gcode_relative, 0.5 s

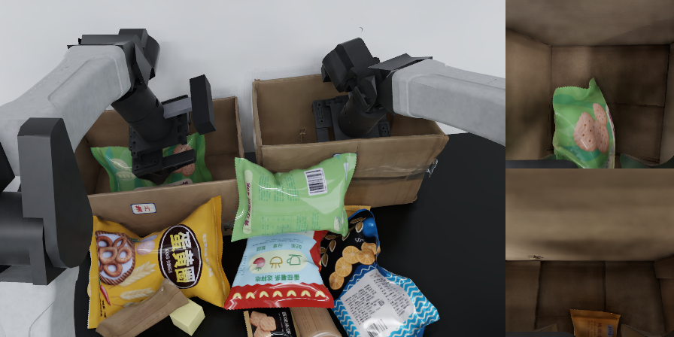R 492 -95 53, 53 1 -85, 4 -100 1, 74. L 477 249 98, 23 -24 -94, -97 -8 -21, 74. Camera -50 87 623, 69 -1 -73, -6 -100 -4

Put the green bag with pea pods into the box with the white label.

T1 G91 G1 X-10.0 Y-4.3 Z74.7 A-0.4 B-2.4 C-0.4 S73.7
T2 G91 G1 X-6.5 Y10.4 Z53.7 A-0.2 B-3.4 C0.7 S74.0
